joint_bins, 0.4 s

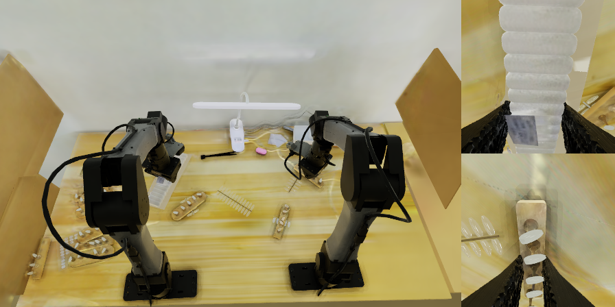R joints -4 109 70 -54 0 -47, 319 -253 21, -5 1 -100, 67 -74 -4, 21. L joints 0 104 73 -60 0 23, 318 230 56, -3 0 -100, -41 -91 1, 51. Camera -104 35 828, 54 -2 -84, -5 -100 -1

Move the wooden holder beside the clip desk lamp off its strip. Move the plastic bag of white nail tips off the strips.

128 130 126 131 128 128 25 133 136 121 144 128 144 108
